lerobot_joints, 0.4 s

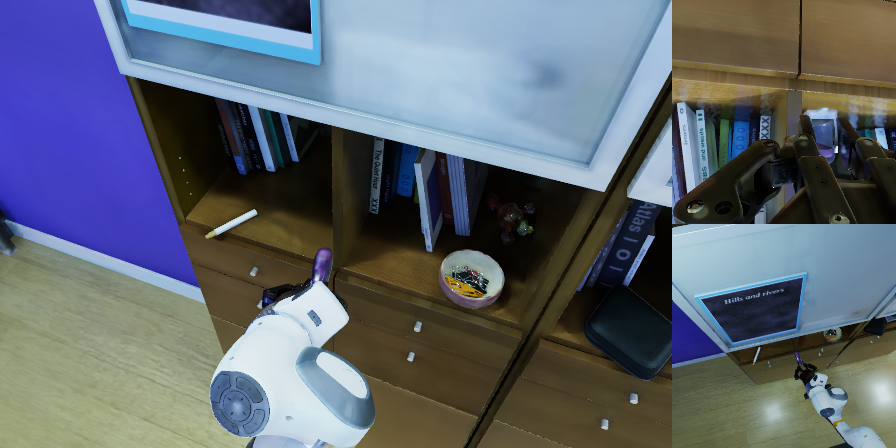R joints 59 -1 -50 -123 -63 176 63, 676 173 66, 82 9 -57, -12 99 -2, 22. Camera 238 -19 756, 63 23 -74, 33 -94 0
{"j1.pos": 58.7, "j2.pos": -1.0, "j3.pos": -49.7, "j4.pos": -123.1, "j5.pos": -63.2, "j6.pos": 176.2, "j7.pos": 62.9, "grip.pos": 25}

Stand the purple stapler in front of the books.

{"j1.pos": 56.7, "j2.pos": 0.9, "j3.pos": -54.1, "j4.pos": -122.9, "j5.pos": -57.6, "j6.pos": 174.8, "j7.pos": 61.2, "grip.pos": 0}
